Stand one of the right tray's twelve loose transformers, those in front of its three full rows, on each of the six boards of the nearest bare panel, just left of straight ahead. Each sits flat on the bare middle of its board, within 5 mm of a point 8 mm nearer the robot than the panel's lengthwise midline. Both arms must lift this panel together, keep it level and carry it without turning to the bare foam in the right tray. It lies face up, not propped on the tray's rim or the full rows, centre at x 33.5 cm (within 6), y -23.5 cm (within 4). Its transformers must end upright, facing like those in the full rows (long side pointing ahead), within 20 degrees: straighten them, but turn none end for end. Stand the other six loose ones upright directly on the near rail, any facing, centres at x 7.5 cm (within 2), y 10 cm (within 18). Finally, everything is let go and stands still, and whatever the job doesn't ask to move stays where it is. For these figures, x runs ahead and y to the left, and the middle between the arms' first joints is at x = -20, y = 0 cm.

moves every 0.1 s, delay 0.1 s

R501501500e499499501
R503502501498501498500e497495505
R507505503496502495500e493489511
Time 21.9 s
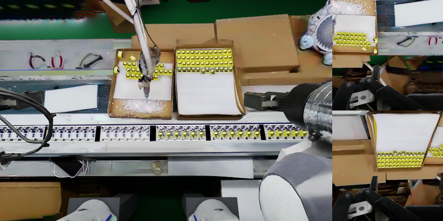C573 R559602290497588548400498497089e548559141 L418603288500587550400501498088e431560137

R512508505492503492500e488481519
R518510507489504488500e483473528
R523511510486506484500e479466539
R526513513482507482500e478460550
R527515516479507481500e478456561
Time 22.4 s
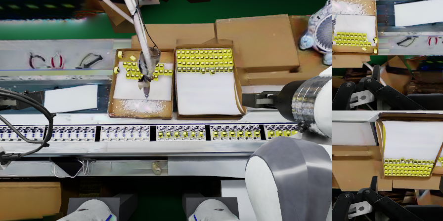C573 R563607291507591540400508499089e545554147 L418603288500587550400501498088e431560137

R527519519477507480500e480454571
R527523523476506480500e483455581
R526528527475504480500e488458590
R523533530474503481500e494463597
R520538533473501482500e502469604
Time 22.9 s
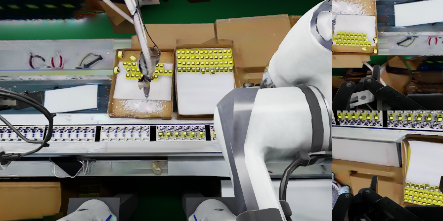C573 R570618297532593515406533498089e537540169 L418603288500587550400501498088e431560137

R515543536474500484500e511477608
R510549540475498487500e520485610
R505554542476496490500e530494610
R499559544478495494500e539504608
R494562545481495497500e548514604
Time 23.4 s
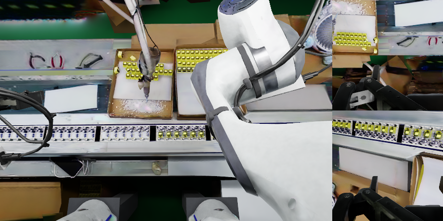C573 R573637307550586488414548482089e539533203 L418603288500587550400501498088e431560137

R488563546484495500500e554523598
R482562546487495503500e559532591
R477558547491496507500e567540580
R475552549495498510500e572547570
R474545549498500513500e574553560
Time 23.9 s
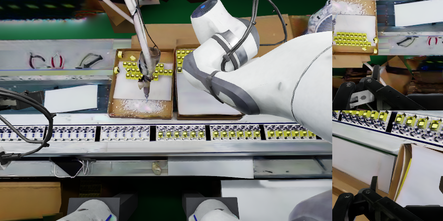C573 R567661320551583477416542465089e556541235 L418603288500587550400501498088e431560137

R475538550501503515500e574558550
R477530551504506516500e573561540
R483521551506508517500e570564531
R488513550507511517500e567565522
R495506548508513518500e562565515
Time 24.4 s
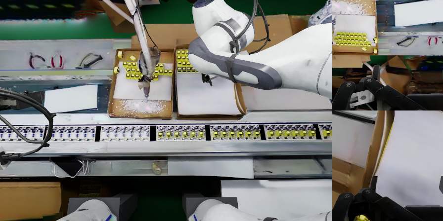C573 R558674335535591478410527467089e579559252 L418603288500587550400501498088e431560137

R502501545508514517500e557563508
R508497542508515516500e551561503
R513495537508516515500e544557500
R515493533507515514500e538552497
R517493527506514512500e531546496
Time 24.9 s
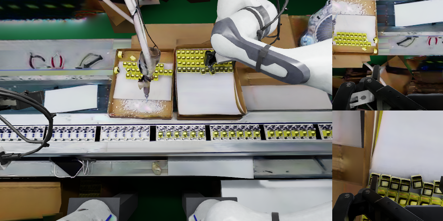C573 R560675350513598483402511483089e597578254 L418603288500587550400501498088e431560137

R516493522505513510500e524539496
R513493517504511507500e518531497
R508494512503508504500e512522498
R504494507501505502500e506514500
R501494504
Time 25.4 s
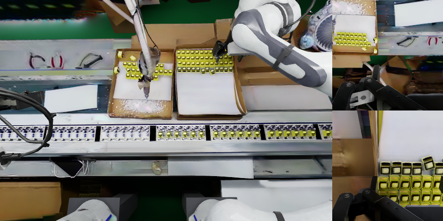C573 R565674356500599487400499496089e605589253 L418603288500587550400501498088e431560137

R500494503
R501494502
R501494502
R500495502
R500498502
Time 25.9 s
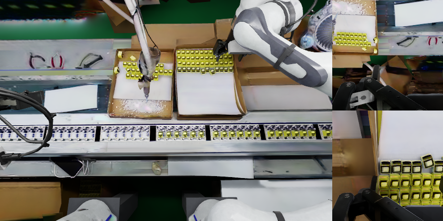C573 R565673357500599487400499498089e606590253 L418603288500587550400501498088e431560137

hold
hold
hold
hold
hold
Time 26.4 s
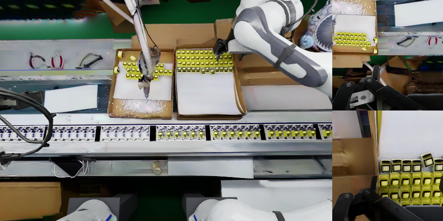C573 R565673357499599487400499498089e606591253 L418603288500587550400501498088e431560137

hold
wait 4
R502500500502500500460 L499501500500501500500
R502500500504500500460 L498503500499503500500
R503502501510500500460 L494506499498507500500
R502504502515500500467 L492510499496511501500
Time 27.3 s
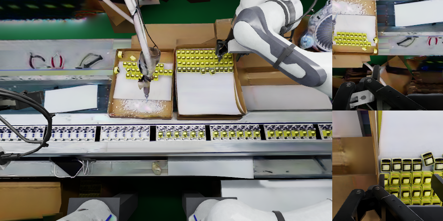C573 R566673358500599489400500498062e606591253 L418603288500587550400501498088e430560137

R502506499520499501482 L489515499494517501500
R501508496523499501491 L487518499493521502500
R500509494525499502500 L484519500492524503500
R498509492526499502500 L482518500491525503500
R495509491525498503500 L481517501491526504500
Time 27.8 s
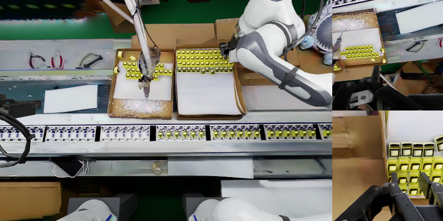C573 R569674363503599514400503499037e613591244 L413609286510589544402502519088e425558139

R494509491524498503500 L480516502491526505500
R493511490519498503500 L479516502491526506500
R492512490515498503500 L478517502491526506500
R492511490509498503500 L477517502492526507500
R491510491505499503500 L477517502492526507500
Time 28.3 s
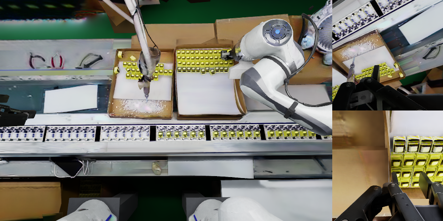C573 R570677363501592539400502498037e620595232 L406617285518593531412501548088e416553146

R492508492502499503500 L477517502492526508500
R493507492 L477517501493526508500
R493505492 L477517501493526509500
R494505492 L476517501493526509500
R494505492 L476517500494526509500
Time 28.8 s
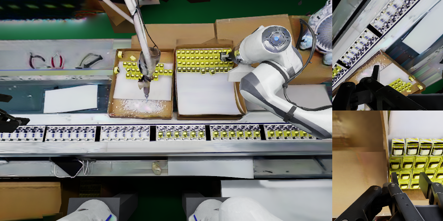C573 R570678363500591541400501498037e621596231 L399625284519597518431500573088e409549155

R494505492 L476517501494526509500
R495504492 L476518500495527510500
R497502493 L476518500495527510500
R500500495 L476518500495526510500
R501499498 L476516500496525509500
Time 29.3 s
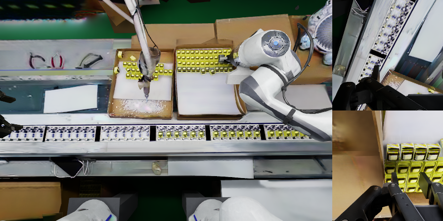C573 R568679361498591542400499497037e622596230 L391634282513599507461499592088e406546162

L481511501497519507500
R501499501 L483509502498517507500
R501499501 L484508503499516507500
L485507503499515507500
L488506504499512505500
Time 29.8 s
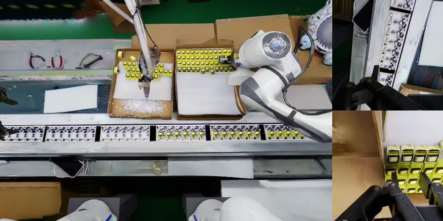C573 R568679361498591542400499497037e622596229 L386638281507600502479500598088e404545166

L489506505500511505500
L489506506500510505500
L489506506501511505500
L490505505501509504500
L492505505501508504500
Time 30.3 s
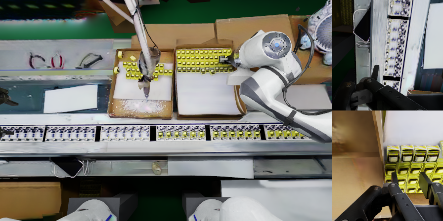C573 R568679361498591542400499497037e622596229 L383641281504600500490500600088e403544167

L493505504500508504500
L495504504500506503500
L496503504500505503500
L497502504501503503500
L497501505501503502500
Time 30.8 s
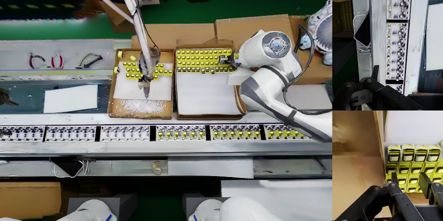C573 R568679361498591542400499497037e622596230 L381642281502600500496500600088e403544168

L498501504501503502500
L498501504501503502500
L498501503
L499502502
hold
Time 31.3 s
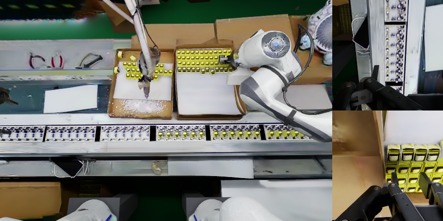C573 R568679361498591542400500497037e622596230 L381642282501600501498499600088e403544168

hold
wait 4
R500502501
R500504501
R500508501
R500511501
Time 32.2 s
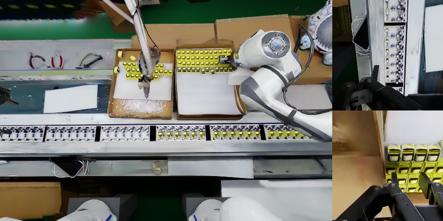C573 R568679361499591542400500498037e622596230 L380642282500600501498499600088e403544169

R499510502
R499509503
R498509504
R498507505
R497508505
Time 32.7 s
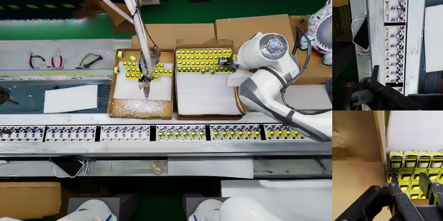C573 R569682360500591541400500498037e621596230 L380642282500600501498499600088e403544169

R497509505
R496508505
R496508505
R496505505
R495504505
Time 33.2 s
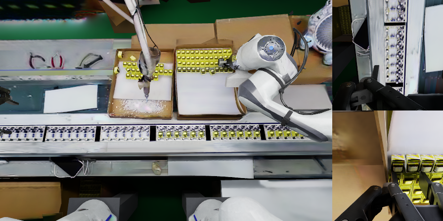C573 R570685360500591541400501498037e621596231 L380642282500600501498499600088e403544169

R495503505
R495503504
R495503504
R495503504
R495503504
R496502503
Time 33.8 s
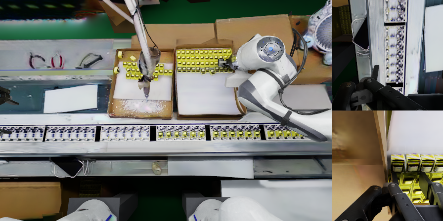C573 R569685361500591542400501498037e621597231 L380642282500600501498499600088e403544169

R497502502
R499501501
hold
hold
hold
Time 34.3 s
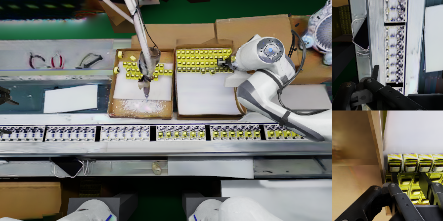C573 R568686362498591542400499498037e622599232 L380642282500600501498499600088e403544169

R501498499
R501498499
R501498499
R501498499
R501498499
R501498499
R501499498
R501499497
R501501494
R501502491
R501503486
R500503481
R499503476
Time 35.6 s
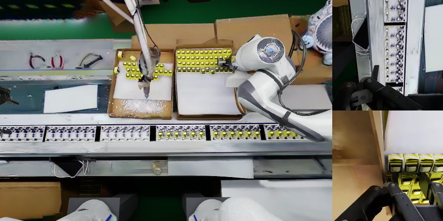C573 R569686361498591542400499498037e622599231 L380642282500600501498499600088e403544168

R498503472
R498502470
R498501470
R498496475
R499491480
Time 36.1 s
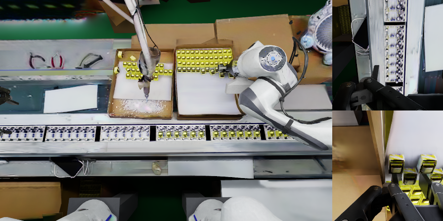C573 R569687355497591542400499496037e624599226 L381642282500600501498499600088e403544168

R498485486499501499500
R498482490497501498500
R495485489490501498500
R493489485482501498500
R492493484477501498500
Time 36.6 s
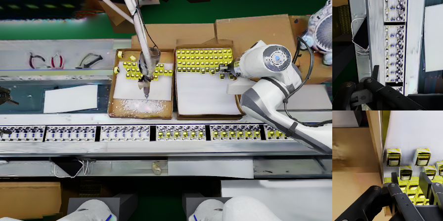C573 R568683352496592540400497497037e624598224 L381642282500600501498499600088e403544168

R492495489476500497500
R494497495481500497500
R495498496481500497500
R495499494480500498500
R497498493483501499500
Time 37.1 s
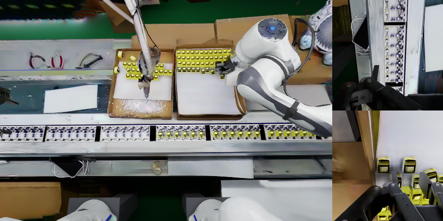C573 R564682349498599517400498497037e620593233 L381642282500600501498499600088e403544168

R498497495486500499500
R499496496488500499500
R500497495491500499500
R501497495493500499500
R501497495495500499500
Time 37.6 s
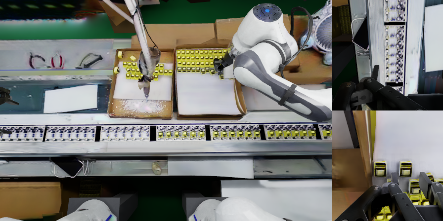C573 R563682348499600504400499497037e616592239 L381642282500600501498499600088e403544168

R501498494495500499500
R501498494496500499500
R502498496497500499500
R502498498
hold
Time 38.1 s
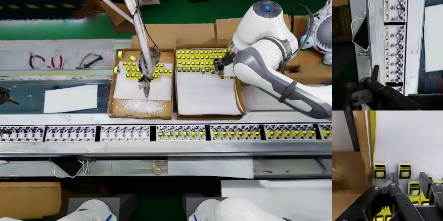C573 R563681347499600501400499497037e615591240 L381642282500600501498499600088e403544168

R501502500
R501503500
R500503500
R499502500
hold
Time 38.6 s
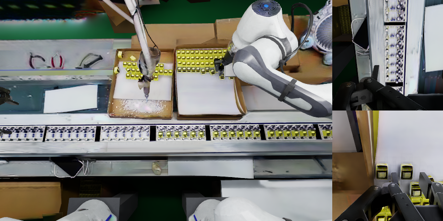C573 R564681347500600500400500497037e614589241 L381642282500600501498499600088e403544168

hold
R498500501
R498500501
R498502501500500501494
R498503500500500501494
R498507500500500501495
R498510500
R498509500
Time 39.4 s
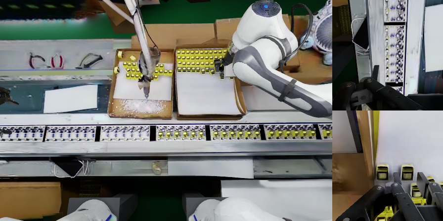C573 R564682347500600499400500497030e614590241 L381642282500600501498499600088e403544168

R497510501
R497510502
R497510502
R497510502
R497510503
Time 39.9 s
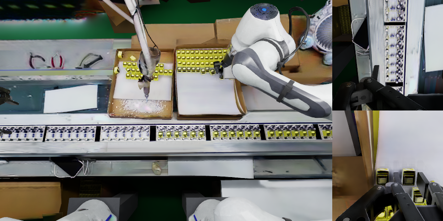C573 R564684346500600498400500497030e614590241 L381642282500600501498499600088e403544168

R497508503
R497507504
R497506504
R497505504
R498505504
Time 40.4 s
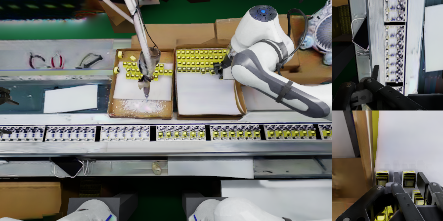C573 R564686346500600498400500497030e614591241 L381642282500600501498499600088e403544168

R498504504
R498504504
R498504503
R498503502
R499501501
hold
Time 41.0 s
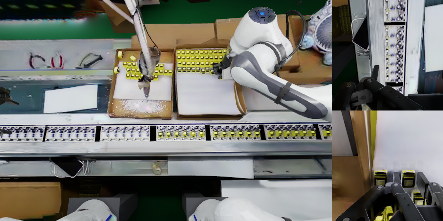C573 R563687346499600499400499496030e615592242 L380642282500600501498499600088e403544168

R501498501
R501497500
R501497500
R501497500
R501498500
R501498499
hold
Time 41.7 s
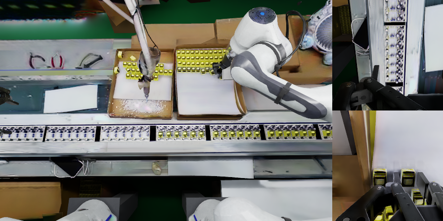C573 R563687347499600500400499497030e615593242 L380642282500600501498499600088e403544168

hold
hold
R501499498500500499470
R501500498500500499470
R501500498500500499472
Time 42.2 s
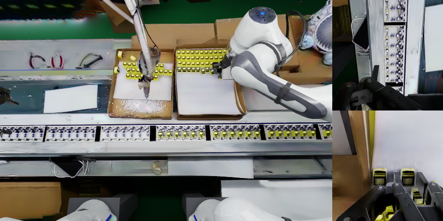C573 R563687347499600500400499497023e615593242 L380642282500600501498499600088e403544168

R501500498500500499483
R501500498500500500483
R501500498500499500483
R500500498
R500500498
R500500498
R500500498
R500498498
R500496498
R500491499
R500487499
R500482499
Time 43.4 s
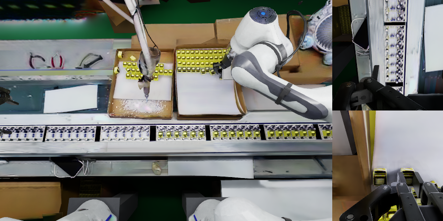C573 R563686347499600501400499497018e615592241 L380642282500600501498499600088e403544168

R500478498
R497477494
R493478490
R485482484
R480486480
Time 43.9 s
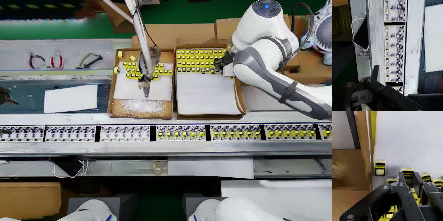C573 R562679347500600502400500496018e615591240 L380642282500600501498499600088e403544168

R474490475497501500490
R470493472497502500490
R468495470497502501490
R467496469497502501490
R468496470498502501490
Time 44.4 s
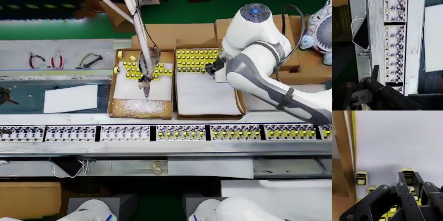C573 R553677339500600502400500495018e615588238 L380642282500600501498499600088e403544168

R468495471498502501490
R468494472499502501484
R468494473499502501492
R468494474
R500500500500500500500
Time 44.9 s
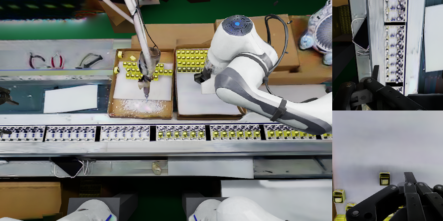C573 R540677328500600501400500495000e616586237 L380642282500600501498499600088e403544168

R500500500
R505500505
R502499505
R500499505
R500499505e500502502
